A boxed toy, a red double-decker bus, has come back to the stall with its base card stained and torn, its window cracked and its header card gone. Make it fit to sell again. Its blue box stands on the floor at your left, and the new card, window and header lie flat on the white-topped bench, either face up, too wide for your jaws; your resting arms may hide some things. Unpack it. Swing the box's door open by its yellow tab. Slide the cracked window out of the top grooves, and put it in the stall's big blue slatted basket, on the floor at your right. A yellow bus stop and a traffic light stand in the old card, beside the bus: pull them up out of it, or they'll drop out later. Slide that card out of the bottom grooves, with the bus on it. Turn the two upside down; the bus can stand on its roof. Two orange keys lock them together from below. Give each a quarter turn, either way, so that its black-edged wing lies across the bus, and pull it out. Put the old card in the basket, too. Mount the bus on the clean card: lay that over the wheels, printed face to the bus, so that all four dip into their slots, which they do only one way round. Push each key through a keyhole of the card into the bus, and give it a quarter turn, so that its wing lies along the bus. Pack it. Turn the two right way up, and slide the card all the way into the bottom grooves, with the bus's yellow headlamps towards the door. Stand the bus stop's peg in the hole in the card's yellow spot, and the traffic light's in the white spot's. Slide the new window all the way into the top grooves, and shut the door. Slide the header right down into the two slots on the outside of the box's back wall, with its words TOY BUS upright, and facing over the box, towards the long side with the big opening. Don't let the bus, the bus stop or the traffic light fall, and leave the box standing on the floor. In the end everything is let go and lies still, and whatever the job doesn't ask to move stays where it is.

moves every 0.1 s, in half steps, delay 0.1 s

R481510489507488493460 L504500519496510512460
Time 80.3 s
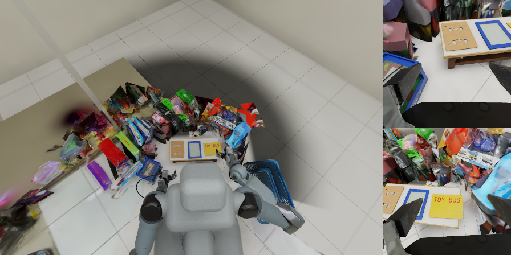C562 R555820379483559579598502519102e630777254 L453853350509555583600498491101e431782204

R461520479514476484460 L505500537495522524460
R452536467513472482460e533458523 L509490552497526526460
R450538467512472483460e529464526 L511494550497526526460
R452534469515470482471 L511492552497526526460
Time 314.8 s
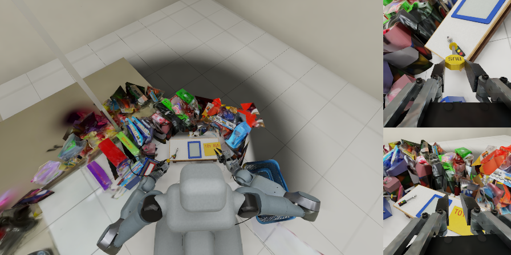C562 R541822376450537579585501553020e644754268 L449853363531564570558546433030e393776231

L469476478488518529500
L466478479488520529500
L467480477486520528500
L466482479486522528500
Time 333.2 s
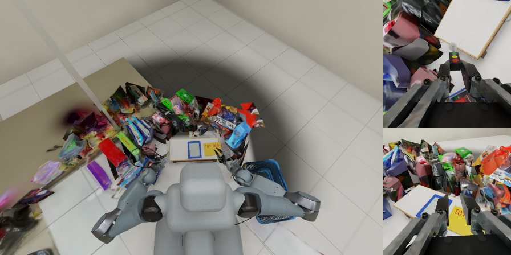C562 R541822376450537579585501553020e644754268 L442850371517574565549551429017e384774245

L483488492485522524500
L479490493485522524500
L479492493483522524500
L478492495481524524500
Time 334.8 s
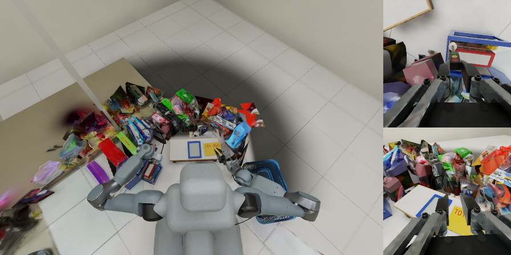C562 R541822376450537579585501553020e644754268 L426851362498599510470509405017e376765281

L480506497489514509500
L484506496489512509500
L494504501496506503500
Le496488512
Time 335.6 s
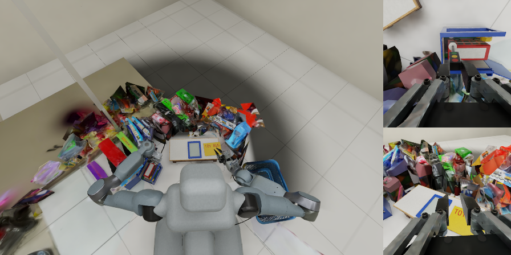C562 R541822376450537579585501553020e644754268 L423852361494600504462501408017e376763286

L500530500
L498556500502500502500
L501572492
L501572492e507510507
L501544494e501496508
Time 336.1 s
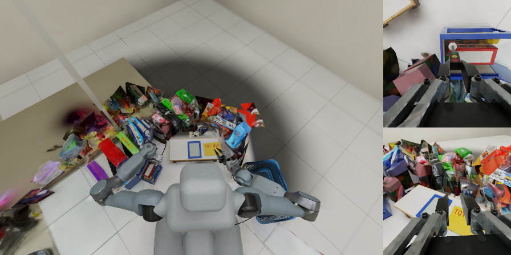C562 R541822376450537579585501553020e644754268 L423864362493600505462502408017e377766287

L499538496
L502540502
L501544496
L501528494
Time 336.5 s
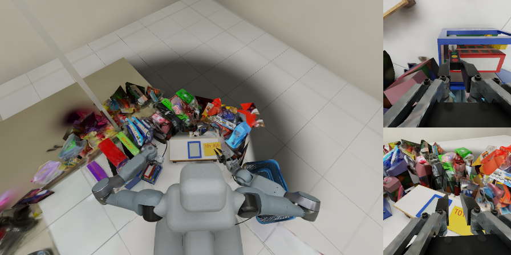C562 R541822376450537579585501553020e644754268 L423871362493600505462502407017e379767288

L501522496
L502522500e501498506
L503524496e501498508
L500518498
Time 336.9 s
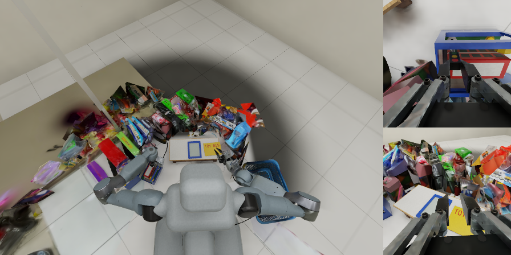C562 R541822376450537579585501553020e644754268 L423875361493600505462502408017e379768289

L502516500
L502516500
L502518498
L500518498
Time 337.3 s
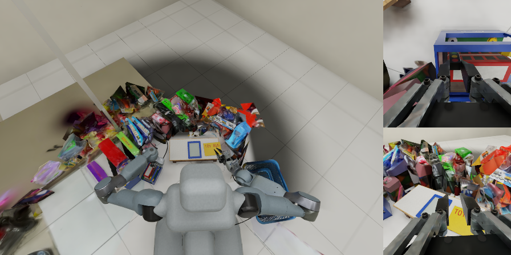C562 R541822376450537579585501553020e644754268 L423878361493600505462502407017e380769289

L502510498
L500504498
hold
hold
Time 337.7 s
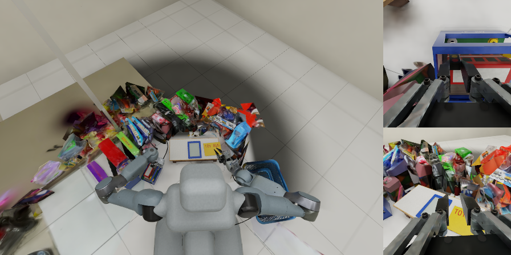C562 R541822376450537579585501553020e644754268 L423879361493600505462502407017e380770290

L502506500
L502512500
L502514498
L500514498
L500514498
L500514498
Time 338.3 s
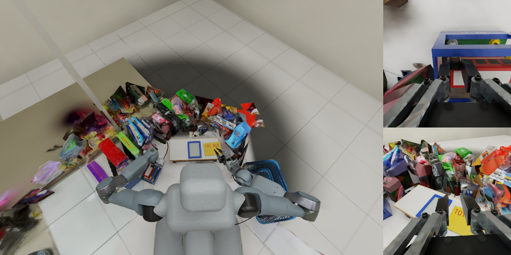C562 R541822376450537579585501553020e644754268 L423882361493600505462502407017e381771290

L500514498
L502514500
L500508500
L500504498
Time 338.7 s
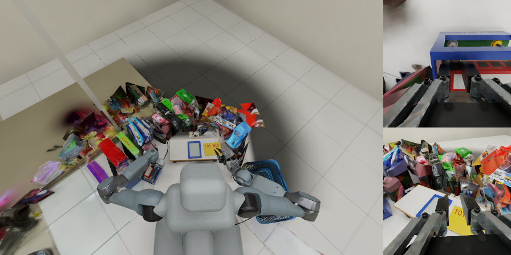C562 R541822376450537579585501553020e644754268 L423884361493600505462501407017e382772290

hold
hold
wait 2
R494512487494504515507 L500500500502500500514
R487526476488506529507 L500500500502500500514
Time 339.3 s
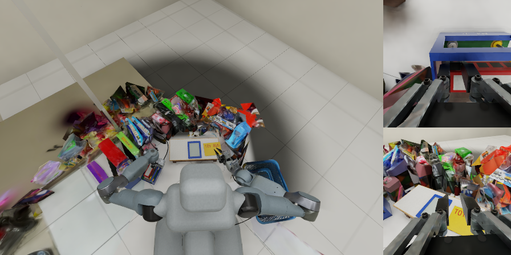C562 R540821375449535579585505552022e643755268 L424884361493600505462502407019e381771290

R488536472488506527508 L500470500500500500511
R493530477491506523505 L500440500
R493526479489506523500 L501422508
R498520486492504513500 L503448508
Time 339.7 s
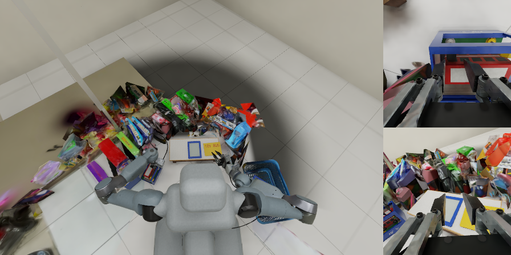C562 R537827370446531578584526547030e642759265 L423875360492600504462501407030e379768289

R496520487494502513500 L512450514502502498500
R490522485491504521500 L518438513502502498500
R492530481489504521500 L521428523504502497500
R492528483491504521500 L538450531505504495495
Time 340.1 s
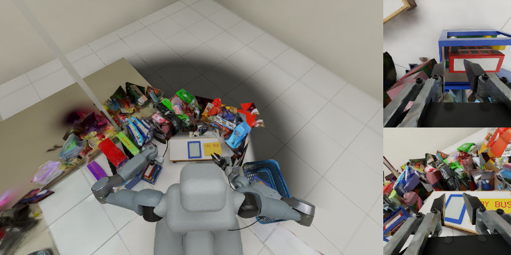C562 R535830368444528578581539544030e640763262 L425865362493600505461502408030e378765290

R492530485491504521500 L553470543507506493495e509500536
R492532483489504521500 L562478547507506493490e514502542
R497522490492502511500 L536486529504504497490
R495522491494502513500 L539490527503504496490
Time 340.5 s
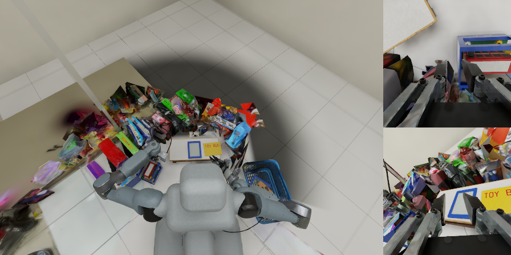C562 R534835365442525578576552539030e637768259 L435860370498599510458508410020e380765296

R491524489491502519500 L550490535505504495490
R492532487489502521500 L563486545507506493492
R497520492494502511500 L534490529504504497493e510496530
R497522494494502511500 L536494531504504497495e512492534
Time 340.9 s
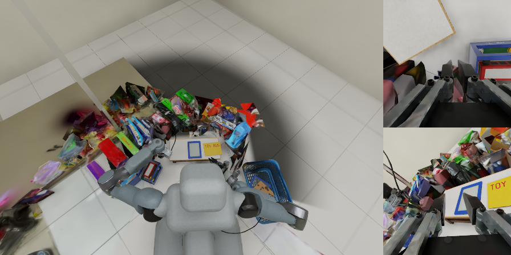C562 R532839363440521577569563536030e634772258 L445858377502599513455513412007e384768302

R493526493491502519500 L545496538505504495495
R491534491489502521500 L561494545505506493500
R497524494492502511500 L537496527
R497522496492502513500 L536498529504502497500
